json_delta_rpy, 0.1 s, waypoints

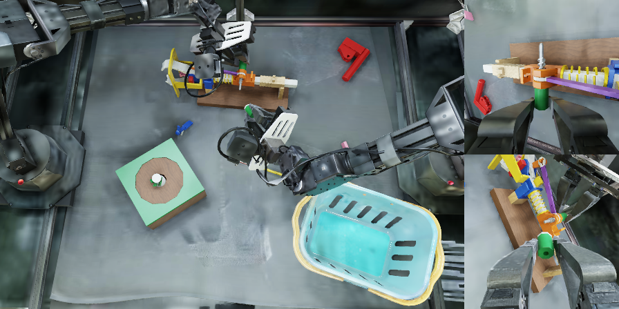R 99 -27 125, 82 46 -34, 53 -42 74, 16. L 242 -8 97, -10 -46 -88, 10 88 -47, 16. Camera -248 -5 862, 32 2 -95, 2 -100 -2

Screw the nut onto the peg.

{"right": {"position": {"x": 9.8, "y": 9.8, "z": 6.7}, "rotation": {"roll": 3.5, "pitch": -7.6, "yaw": -12.2}, "grip": 0.00}, "left": {"position": {"x": 0.1, "y": 0.4, "z": 0.0}, "rotation": {"roll": 0.0, "pitch": 0.6, "yaw": 0.5}, "grip": 0.00}}
